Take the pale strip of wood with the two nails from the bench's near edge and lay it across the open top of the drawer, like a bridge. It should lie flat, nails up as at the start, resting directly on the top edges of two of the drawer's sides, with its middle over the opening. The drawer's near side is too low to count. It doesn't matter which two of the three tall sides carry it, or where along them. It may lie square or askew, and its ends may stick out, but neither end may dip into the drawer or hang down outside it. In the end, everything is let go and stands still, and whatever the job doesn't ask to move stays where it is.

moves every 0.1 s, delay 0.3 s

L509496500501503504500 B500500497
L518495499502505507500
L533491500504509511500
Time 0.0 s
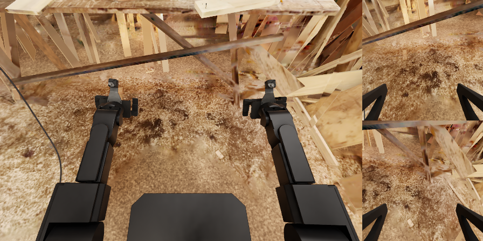C561 R576633345509556583599486499099e581606228 L439632345490554583599515502099e433606228

L540486501505512513500
L550484500506514515492
L553482499507514518492
L561481499508515519491
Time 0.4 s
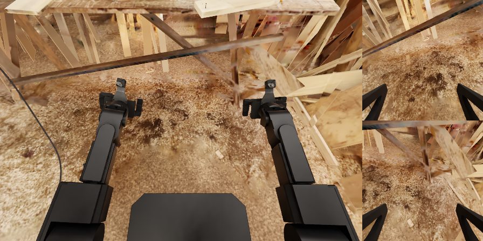C561 R576633345509556583599486499099e581606228 L442630346488551585596526497099e433606228

L565479500509515520500
L569479500510515521493
L569473503511514522495
L569475504511513522493
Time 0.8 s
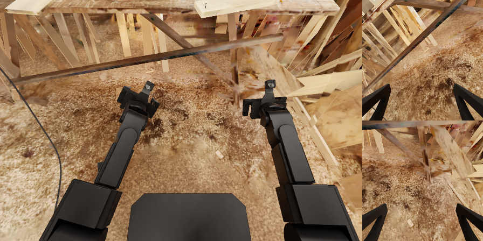C561 R576633345509556583599486499099e581606228 L463624346493539592581556483088e435606231

L567478503511512523500
L565485502509511523493
L562487501509510522495
L557487501509508521494
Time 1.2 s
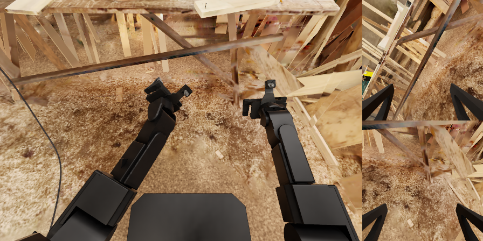C561 R576633345509556583599486499099e581606228 L487613347499522598553583482079e440606239

L554488501508506519500
L548489501507505517495
L543490501507505515500
L532493501506503512500
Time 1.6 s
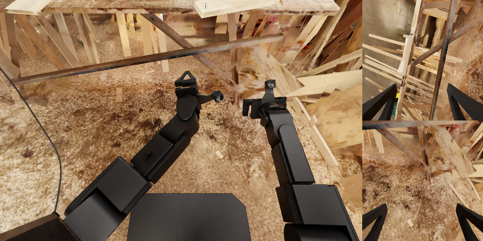C561 R576633345509556583599486499099e581606228 L509606348505509599522597490070e447604249

L525497501504502509500
L515500500502501505500e505494513
L508501500e501495509
L504501500
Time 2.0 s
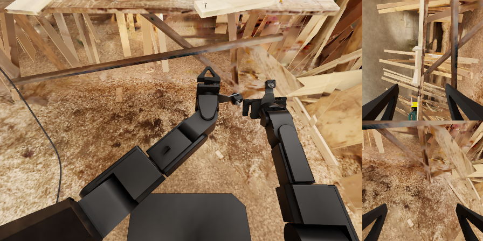C561 R576633345509556583599486499099e581606228 L522602349509501600503600499066e453602257

L501502500
L502503499
L501503500
L501502500
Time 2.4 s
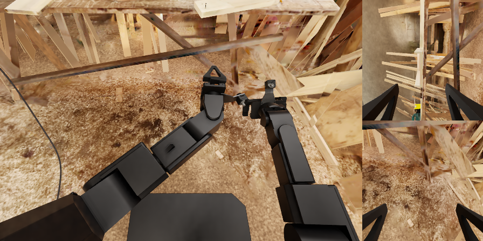C561 R576633345509556583599486499099e581606228 L526601349509500600501600500066e454600260

hold
hold
hold
hold
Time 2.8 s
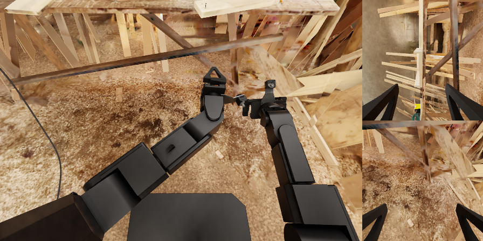C561 R576633345509556583599486499099e581606228 L526602349509500600500600500066e454600260

B505499500
B510497500
B515496500
B518495500
B520495500
B520495500
B520495500
B520494500
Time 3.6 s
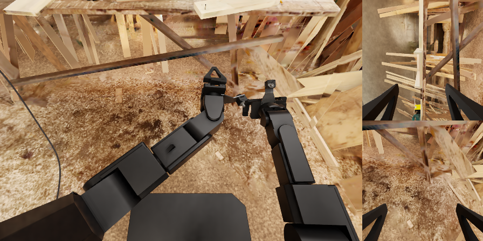C561 R576633345509556583599486499099e581606228 L526602349509500600500600500066e454600260

B520494500
B520494500
B520494500
B520494501
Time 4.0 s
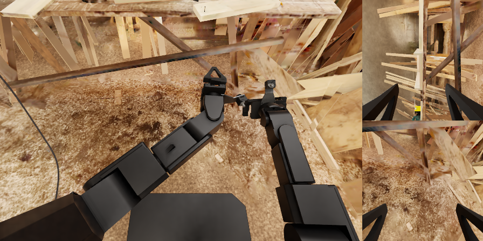C561 R576633345509556583599486499099e581606228 L526602349509500600500600500066e454600260

B520495501
B520495500
B519495500
B519494500
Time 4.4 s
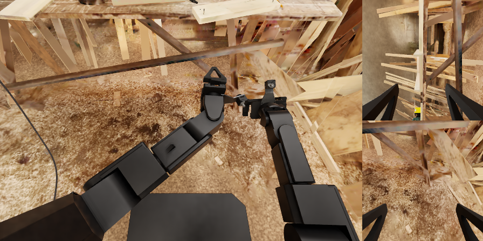C561 R576633345509556583599486499099e581606228 L526602349509500600500600500066e454600260

B519494500
B520494500
B520494500
B520495500
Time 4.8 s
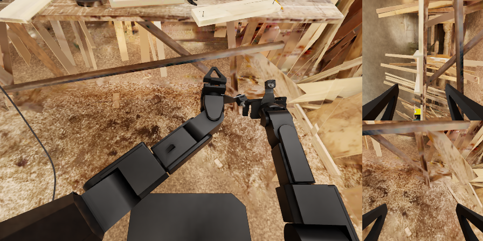C561 R576633345509556583599486499099e581606228 L526602349509500600500600500066e454600260

B520495500
B520495500
B520494500
B520494500
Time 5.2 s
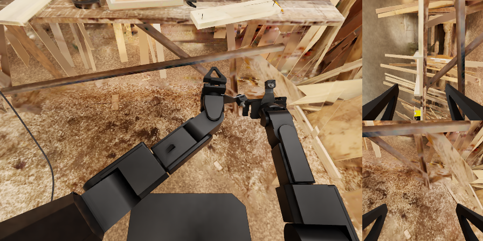C561 R576633345509556583599486499099e581606228 L526602349509500600500600500066e454600260

B520494500
B520494500
B520495500
B520495500
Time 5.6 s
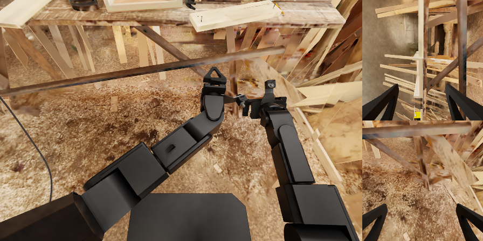C561 R576633345509556583599486499099e581606228 L526602349509500600500600500066e454600260

B520495500
B519494500
B519494500
B519494500
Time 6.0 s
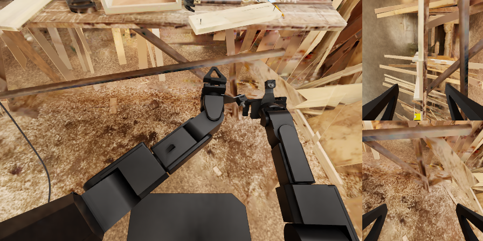C561 R576633345509556583599486499099e581606228 L526602349509500600500600500066e454600260

B520494500
B520495500
B520495500
B520495500
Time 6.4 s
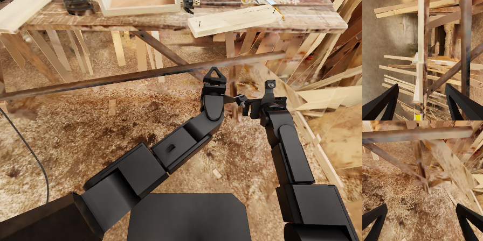C561 R576633345509556583599486499099e581606228 L526602349509500600500600500066e454600260

B520494500
B520494500
B520494500
B520494501
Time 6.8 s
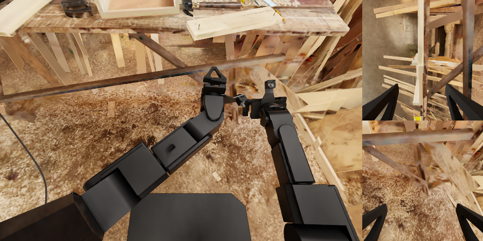C561 R576633345509556583599486499099e581606228 L526602349509500600500600500066e454600260

B520495501
B520495500
B520495500
B520494500
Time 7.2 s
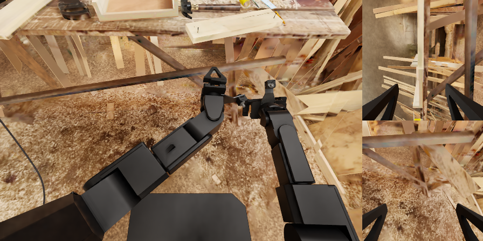C561 R576633345509556583599486499099e581606228 L526602349509500600500600500066e454600260

B520494500
B519494500
B519494500
B519495500
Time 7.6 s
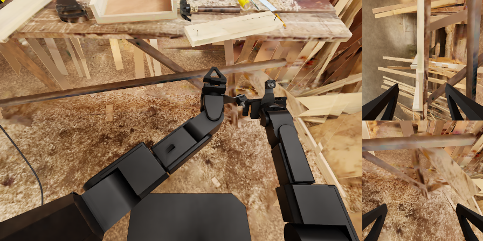C561 R576633345509556583599486499099e581606228 L526602349509500600500600500066e454600260

B520495500
B520495500
B520494500
B520494500
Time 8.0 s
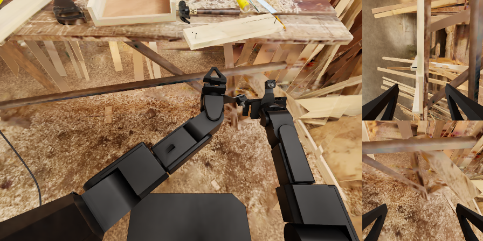C561 R576633345509556583599486499099e581606228 L526602349509500600500600500066e454600260

B520494500
B520494500
B520495500
B520495500
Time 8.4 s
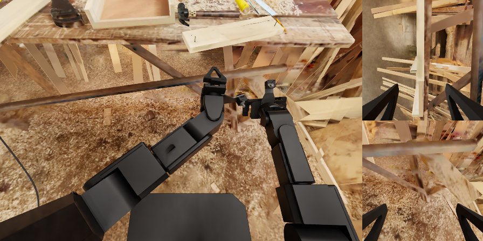C561 R576633345509556583599486499099e581606228 L526602349509500600500600500066e454600260

B520495500
B520494500
B520494500
B520494501
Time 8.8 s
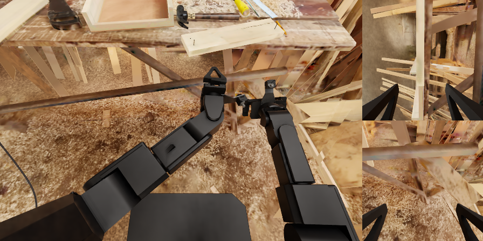C561 R576633345509556583599486499099e581606228 L526602349509500600500600500066e454600260

B520494501
B519495500
B519495500
B519495500
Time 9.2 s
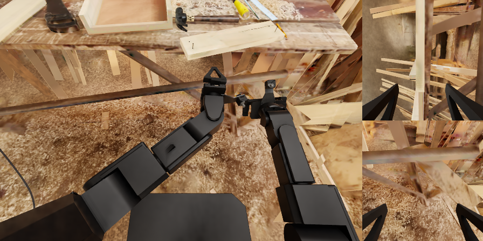C561 R576633345509556583599486499099e581606228 L526602349509500600500600500066e454600260

B520494500
B520494500
B520494500
B520494500
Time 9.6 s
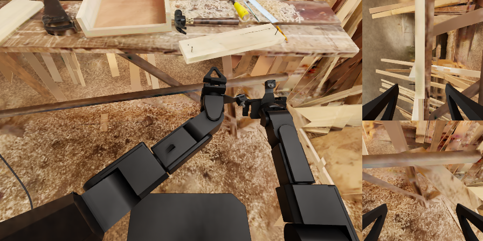C561 R576633345509556583599486499099e581606228 L526602349509500600500600500066e454600260

B520494500
B520495500
B520495501
B520495501
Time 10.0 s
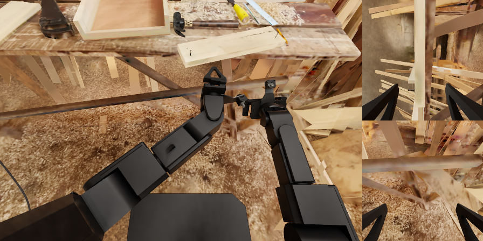C561 R576633345509556583599486499099e581606228 L526602349509500600500600500066e454600260

B520494500
B520494500
B520494500
B520494500
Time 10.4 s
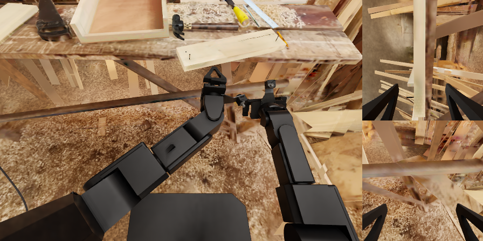C561 R576633345509556583599486499099e581606228 L526602349509500600500600500066e454600260

B519495500
B519495500
B519495500
B520494500
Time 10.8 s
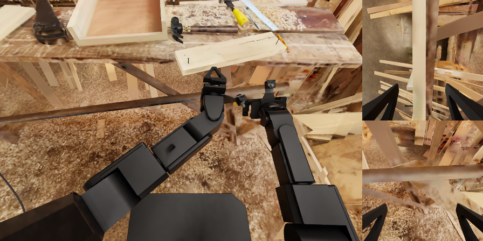C561 R576633345509556583599486499099e581606228 L526602349509500600500600500066e454600260

B520494500
B520494500
B520494500
B520495501
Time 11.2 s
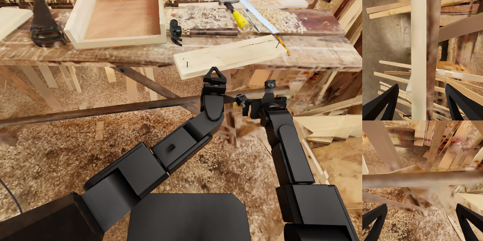C561 R576633345509556583599486499099e581606228 L526602349509500600500600500066e454600260

B520495501
B520495500
B520494500
B515495500
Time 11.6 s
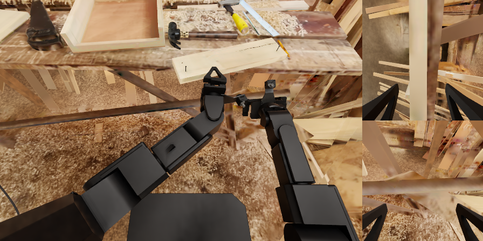C561 R576633345509556583599486499099e581606228 L526602349509500600500600500066e454600260

B510496500
B505498500
hold
hold
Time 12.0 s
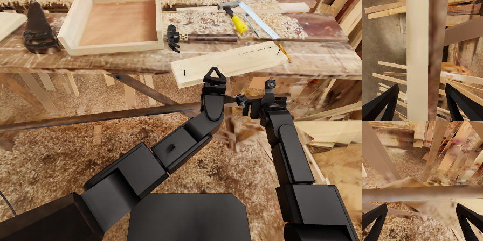C561 R576633345509556583599486499099e581606228 L526602349509500600500600500066e454600260

hold
L502498502
L504496505
L505495507500500501494
L506495507499499500494
L505496504499499499460
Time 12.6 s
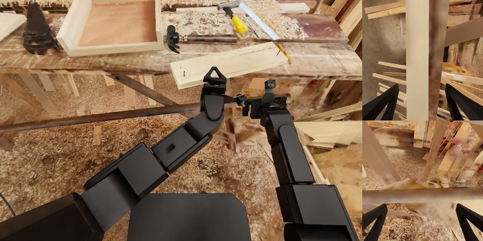C561 R576633345509556583599486499099e581606228 L526602349509500600500600500066e455600260

L503498502499500499460e501496506
L499501502499500500460e498497505
L501499501501500501474
L501499500501500501477
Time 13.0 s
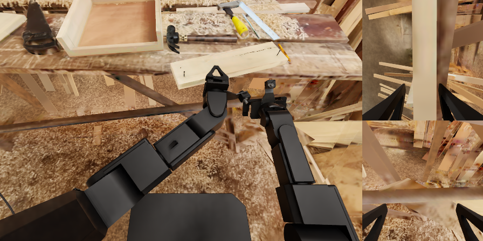C561 R576633345509556583599486499099e581606228 L528600351509501600500600499036e456599262

L501498500501501501477
L501499500500500500477
hold
hold
